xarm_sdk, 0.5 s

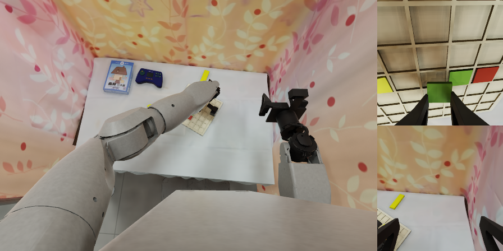R 442 -248 351, 92 -1 -38, -1 -100 0, 89. L 536 33 31, 3 31 -95, -85 50 14, 24. Base. Head 0 74. Camera 159 59 942, 28 0 -96, 1 -100 0
right.set_servo_cartesian([442.3, -248.3, 350.8, 179.8, -67.6, -0.2])
right.set_gripper_position(841)
left.set_servo_cartesian([535.8, 32.9, 30.8, 171.8, 16.3, -122.8])
left.set_gripper_position(222)
base.move(0.0, 0.0, 0.0)
head.move(0.0, 73.7)

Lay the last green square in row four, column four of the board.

left.set_servo_cartesian([538.8, 29.1, 27.2, 173.4, 15.5, -122.5])
left.set_gripper_position(197)
head.move(0.0, 73.6)
